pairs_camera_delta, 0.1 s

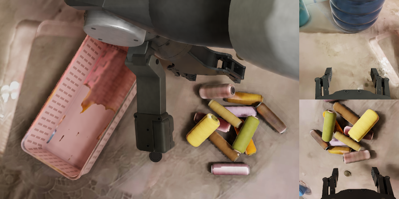R 94 -36 652, 47 24 85, -87 -7 50, 63. L -486 -65 590, 56 -53 64, 82 49 -30, 72. Camera 692, -20 -22 -95

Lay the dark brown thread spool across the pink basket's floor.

R: position x=-11 y=+12 z=-4 rotation rx=-2.3 ry=+3.6 rz=-6.1 grip=+1
